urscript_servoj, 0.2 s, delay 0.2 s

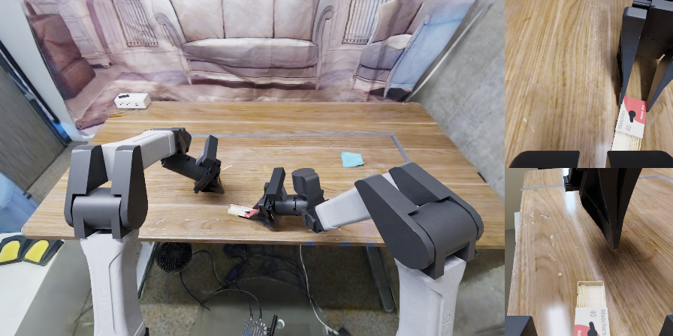R joints 23 119 54 34 -47 -24, 375 32 14, 24 90 -35, 96 -26 -1, 29. L joints -1 129 99 -57 53 85, 434 138 46, 3 -80 -61, -100 -5 2, 0. Camera -14 25 626, 69 2 -73, 2 -100 -1
servoj([0.4044, 2.0799, 0.9356, 0.5935, -0.8262, -0.4103]) # right
rq_move(154) # right
servoj([-0.0111, 2.2505, 1.7305, -1.0014, 0.9190, 1.4792]) # left
rq_move(255) # left

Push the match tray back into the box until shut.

rq_move(255) # right
servoj([-0.0091, 2.2615, 1.6701, -1.1068, 0.9542, 1.6993]) # left
